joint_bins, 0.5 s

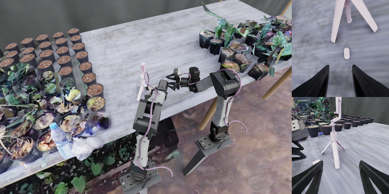R joints -6 110 48 45 -57 -15, 448 -157 1040, 61 78 -16, 79 -61 2, 65. L joints -42 114 80 -34 -31 -28, 391 15 980, 59 16 -79, -5 -97 -24, 39. Camera -168 285 1821, 56 -25 -79, -42 -91 0

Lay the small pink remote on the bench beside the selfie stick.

128 128 128 128 128 128 186 128 128 128 128 128 128 114
